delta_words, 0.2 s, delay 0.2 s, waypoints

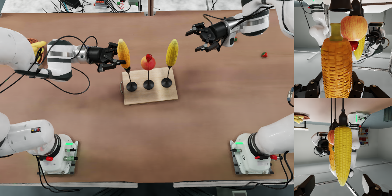R 189 672 537, -92 2 -40, 40 3 -92, 89. L -112 669 460, 97 -18 -18, 18 -1 98, 53. Camera 1030, -2 93 36, 100 2 0

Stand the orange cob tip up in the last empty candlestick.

R right 5 up 10 near 4 tipnear 2 tipright 1 L right 4 away 7 tipnear 1 ccw 1 tipright 1 close 41
